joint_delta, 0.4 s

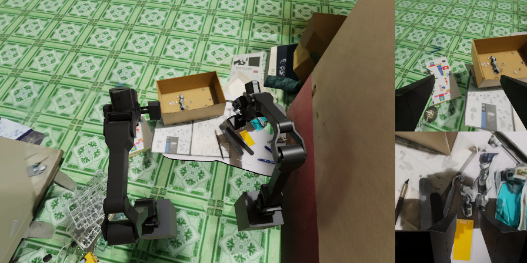R joints 2 105 74 -45 -6 -24, 383 -197 69, 23 12 -97, 46 -89 0, 28. L joints 0 69 73 -43 -1 1, 353 235 292, 77 2 -64, 0 -100 -2, 86. Camera -119 43 971, 46 -3 -89, -8 -100 -1

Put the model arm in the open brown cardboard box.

R499504490511499499502
